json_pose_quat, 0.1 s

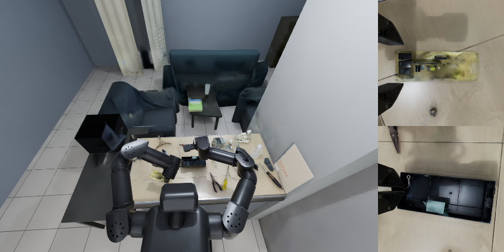R 493 -142 108, 3 -10 -99, 99 15 2, 6. L 343 118 75, 7 21 -98, 96 -29 0, 61. Camera -90 -58 1208, 64 2 -77, 2 -100 -1
{"right": {"position": [0.493, -0.142, 0.108], "rotation": [0.045, 0.652, 0.756, -0.029], "gripper": 0.006}, "left": {"position": [0.343, 0.118, 0.075], "rotation": [0.064, -0.798, -0.592, -0.089], "gripper": 0.061}}

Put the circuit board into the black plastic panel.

{"right": {"position": [0.460, -0.145, 0.103], "rotation": [0.027, 0.637, 0.770, -0.002], "gripper": 0.000}, "left": {"position": [0.343, 0.120, 0.057], "rotation": [0.065, -0.798, -0.593, -0.089], "gripper": 0.062}}
